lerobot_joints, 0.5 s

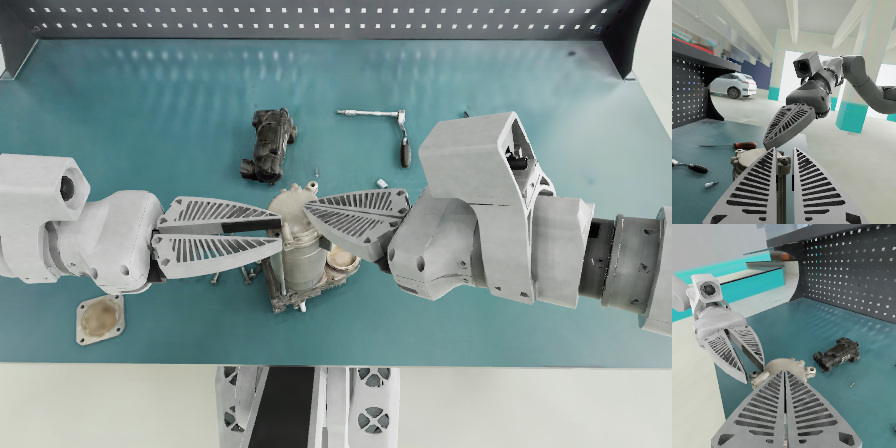R joints -98 -52 14 -138 53 -55 33, 427 -63 229, 39 78 -49, 84 -52 -16, 0. L joints -10 61 149 -105 -77 -43 -37, 400 -14 232, 9 -99 -11, -98 -11 15, 20. Camera 255 -89 546, 44 1 -90, 2 -100 0
{"right_j1.pos": -98.2, "right_j2.pos": -51.9, "right_j3.pos": 14.0, "right_j4.pos": -138.3, "right_j5.pos": 52.9, "right_j6.pos": -54.9, "right_j7.pos": 33.3, "right_grip.pos": 0, "left_j1.pos": -10.1, "left_j2.pos": 61.2, "left_j3.pos": 149.3, "left_j4.pos": -105.2, "left_j5.pos": -77.5, "left_j6.pos": -43.4, "left_j7.pos": -36.5, "left_grip.pos": 17}

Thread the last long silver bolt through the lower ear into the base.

{"right_j1.pos": -98.3, "right_j2.pos": -51.9, "right_j3.pos": 14.0, "right_j4.pos": -138.3, "right_j5.pos": 52.9, "right_j6.pos": -54.9, "right_j7.pos": 33.3, "right_grip.pos": 0, "left_j1.pos": -17.3, "left_j2.pos": 70.1, "left_j3.pos": 152.7, "left_j4.pos": -104.4, "left_j5.pos": -78.7, "left_j6.pos": -40.7, "left_j7.pos": -47.8, "left_grip.pos": 18}
